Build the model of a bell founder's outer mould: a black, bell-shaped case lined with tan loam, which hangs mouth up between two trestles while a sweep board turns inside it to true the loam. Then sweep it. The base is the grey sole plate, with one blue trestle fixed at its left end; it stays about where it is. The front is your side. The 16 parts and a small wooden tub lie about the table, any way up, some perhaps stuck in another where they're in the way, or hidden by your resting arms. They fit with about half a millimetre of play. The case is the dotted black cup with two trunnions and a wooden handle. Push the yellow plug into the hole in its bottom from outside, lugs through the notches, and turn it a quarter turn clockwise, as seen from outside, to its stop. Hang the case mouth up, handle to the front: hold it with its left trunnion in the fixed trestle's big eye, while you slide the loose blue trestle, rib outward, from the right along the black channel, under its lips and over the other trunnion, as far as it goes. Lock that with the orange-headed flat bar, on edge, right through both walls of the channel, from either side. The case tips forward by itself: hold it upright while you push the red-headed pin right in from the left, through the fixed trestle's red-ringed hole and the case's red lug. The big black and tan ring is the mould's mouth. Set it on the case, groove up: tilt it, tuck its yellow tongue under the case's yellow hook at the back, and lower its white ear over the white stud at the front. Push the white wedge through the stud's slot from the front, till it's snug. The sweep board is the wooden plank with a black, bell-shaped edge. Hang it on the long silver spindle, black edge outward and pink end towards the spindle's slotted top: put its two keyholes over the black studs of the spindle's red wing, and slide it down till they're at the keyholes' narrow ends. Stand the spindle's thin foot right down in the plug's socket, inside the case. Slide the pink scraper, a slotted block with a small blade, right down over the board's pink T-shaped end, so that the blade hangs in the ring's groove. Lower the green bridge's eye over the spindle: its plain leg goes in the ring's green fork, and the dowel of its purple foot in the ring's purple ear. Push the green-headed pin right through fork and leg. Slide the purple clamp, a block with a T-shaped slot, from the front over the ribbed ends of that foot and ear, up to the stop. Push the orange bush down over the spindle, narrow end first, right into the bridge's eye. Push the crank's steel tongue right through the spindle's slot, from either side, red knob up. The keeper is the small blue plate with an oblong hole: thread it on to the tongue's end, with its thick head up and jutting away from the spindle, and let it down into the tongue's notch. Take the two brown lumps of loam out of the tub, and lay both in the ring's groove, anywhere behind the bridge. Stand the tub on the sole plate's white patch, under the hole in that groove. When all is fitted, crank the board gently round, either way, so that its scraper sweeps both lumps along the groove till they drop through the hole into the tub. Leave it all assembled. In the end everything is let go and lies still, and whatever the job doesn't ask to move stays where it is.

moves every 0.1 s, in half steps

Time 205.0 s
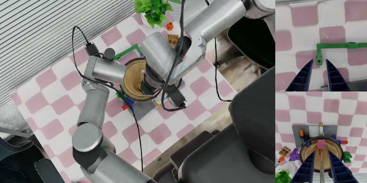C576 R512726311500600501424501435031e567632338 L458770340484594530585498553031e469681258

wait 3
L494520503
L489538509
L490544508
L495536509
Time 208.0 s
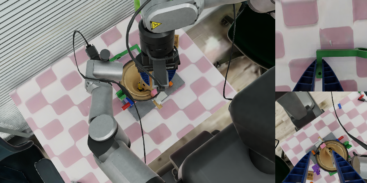C576 R513700309508592462400508498052e572626339 L456781343484594530585498553012e478686264

R494426503474556487500
R494424503474556487500
R496426504474556487500
R496438513474554487500
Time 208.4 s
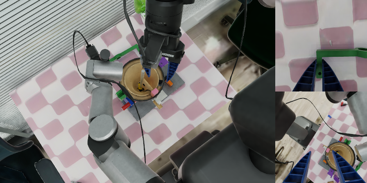C576 R512685308497583444409521536052e578624341 L456781343484594530585498553012e478686264

R500448524474554487500e539488514
R506472544472554486500e548498519 L500492500
R509492562475556486500 L500482500
R512502567474558484500 L504458504501502499490
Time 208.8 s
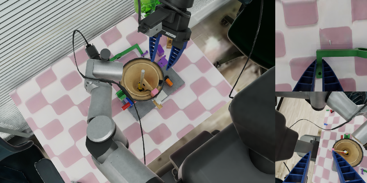C576 R514678316480571432432540562052e587624345 L456778342484594530585498553012e476685263

R515502567474556484500 L510438509503506497490
R515504567474554484500 L525412520507518493490
R513504569472554486500 L538396526509526490490
R512504570472556486500 L544386532511528488490
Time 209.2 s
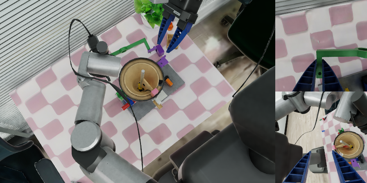C576 R516678329460560431465560572052e599628348 L462761346494594535591491540012e468677259

R514506572474556484500 L547384532511530488490
R515506567474556484500 L547382534514532491490
R516506566474554484500 L546382533515532492490e485474492
R518504567474554484500 L548382533518536495490e490480493
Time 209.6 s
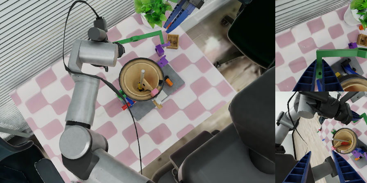C576 R518678343440553440501576565052e611629349 L472738352510590543597482515012e464670258

R516504569474554484500 L550382534521536492490
R516504566475552486500 L548384530521536495490
R516506563475550486500 L545382530523536499490
R512506543484534491500e538510494 L548382530526538502490
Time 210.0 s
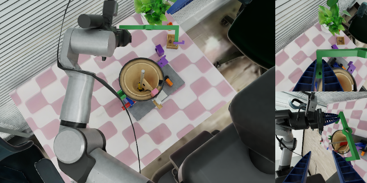C576 R521678356426550455530584545052e620629348 L483715359525582551597480485012e463665259

R508504526491520495500e527512497 L547380532527540503490
R502500510496510499500 L547384529527538503490
R502504504 L545388530527536503490
L535418521519526503490e515486522
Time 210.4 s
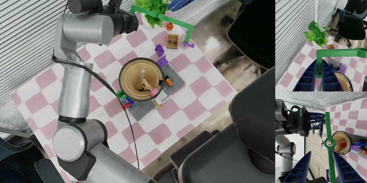C576 R522678358424550458534585540052e623630347 L492693364538573557589488456012e464659261

R500504503 L523442516513516501490e514492518
L513472506506508500490
L503488503
hold
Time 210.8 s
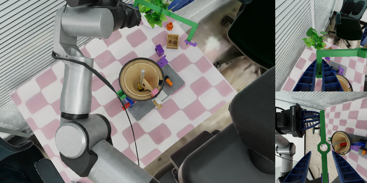C576 R522678358424550458534585540052e623630347 L494687366540571558587490451012e466658264

hold
hold
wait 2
R489510498503498500500
R478518494
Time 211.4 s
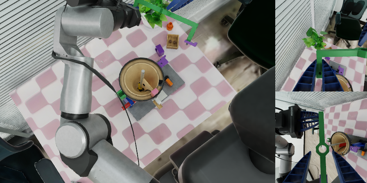C576 R520679358424550459534585541052e623631348 L494687366541571558587490451012e466658264

R480516490
R487512491
R487510491
R485510489
